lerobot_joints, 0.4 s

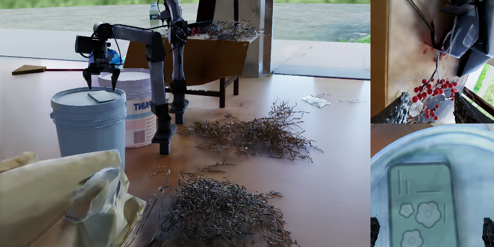R joints -148 93 106 -93 -32 -89, -205 -460 373, 16 -53 -83, -85 -51 16, 94. L joints 111 88 130 -88 26 -76, -44 541 520, 19 73 -66, -2 67 74, 41. Camera 388 -2210 820, -14 94 -32, 99 14 -1
{"right_j1.pos": -148.2, "right_j2.pos": 93.4, "right_j3.pos": 105.9, "right_j4.pos": -92.8, "right_j5.pos": -31.8, "right_j6.pos": -89.4, "right_grip.pos": 100, "left_j1.pos": 110.6, "left_j2.pos": 88.4, "left_j3.pos": 129.7, "left_j4.pos": -88.0, "left_j5.pos": 25.8, "left_j6.pos": -76.4, "left_grip.pos": 43}

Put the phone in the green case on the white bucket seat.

{"right_j1.pos": -148.1, "right_j2.pos": 96.1, "right_j3.pos": 102.2, "right_j4.pos": -92.6, "right_j5.pos": -31.3, "right_j6.pos": -84.6, "right_grip.pos": 100, "left_j1.pos": 105.5, "left_j2.pos": 80.5, "left_j3.pos": 103.0, "left_j4.pos": -60.8, "left_j5.pos": 23.2, "left_j6.pos": -81.3, "left_grip.pos": 42}
